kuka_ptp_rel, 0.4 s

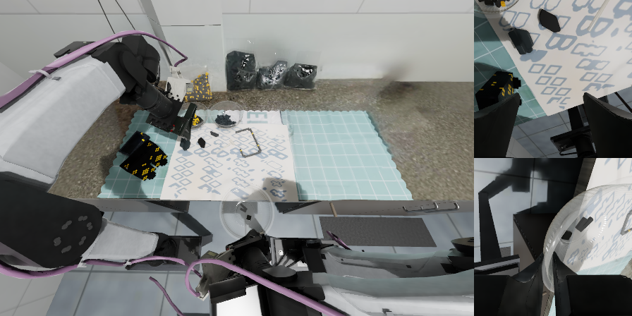R joints 99 65 41 -52 27 -8, 52 -43 90, 41 27 -87, 87 18 47, 9. L joints -2 99 94 -68 9 20, 353 201 180, 30 -17 -94, -41 -91 3, 83. Camera 67 -2 561, 45 1 -89, 1 -100 -1

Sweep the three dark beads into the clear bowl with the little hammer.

R: PTP_REL {A1 -33.27, A2 -1.04, A3 2.05, A4 4.31, A5 -6.74, A6 -19.77}
R: GRIP(0.4)
L: PTP_REL {A1 1.95, A2 1.00, A3 3.50, A4 -4.00, A5 -0.41, A6 0.23}
L: GRIP(86.7)
